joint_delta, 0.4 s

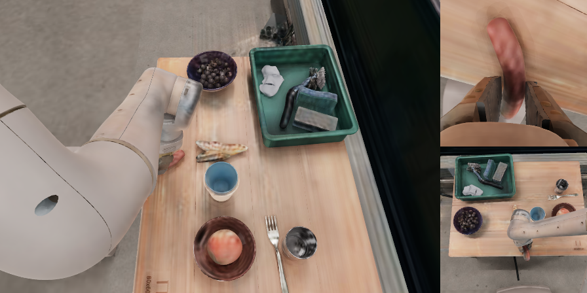R joints -5 45 61 110 -35 66 -123, 351 -10 26, -26 -9 -96, 32 -95 0, 31. Camera 502 -329 754, 4 45 -89, 100 -7 0

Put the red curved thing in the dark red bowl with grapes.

R480446523494550531472469
